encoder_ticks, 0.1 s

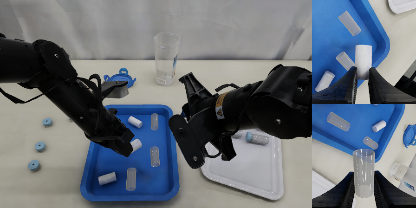R joints 38 83 -47 -12 23 -78, 292 -82 165, 50 32 -81, 65 47 59, 22. L joints -25 102 -61 -39 53 34, 253 52 121, -13 -48 -87, -55 -69 46, 13. Camera 19 -16 506, 68 0 -73, 1 -100 1
2478,2990,1512,1911,2307,1165,22,1758,3203,1357,1601,2656,2436,13

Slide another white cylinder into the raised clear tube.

2478,2990,1512,1911,2307,1165,0,1770,3175,1360,1472,2739,2569,11
